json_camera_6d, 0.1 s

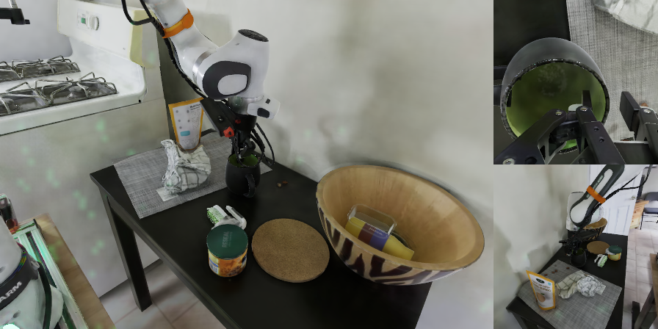R -28 -28 809, -13 73 67, -42 -66 62, 35. Camera 513, 5 -84 -54
{"arm": {"position": [-0.028, -0.028, 0.809], "rotation": [-0.896, 0.202, -0.395, -0.423, -0.656, 0.624], "gripper": 0.035}}

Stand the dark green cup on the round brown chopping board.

{"arm": {"position": [-0.029, -0.027, 0.808], "rotation": [-0.896, 0.204, -0.395, -0.425, -0.656, 0.624], "gripper": 0.034}}
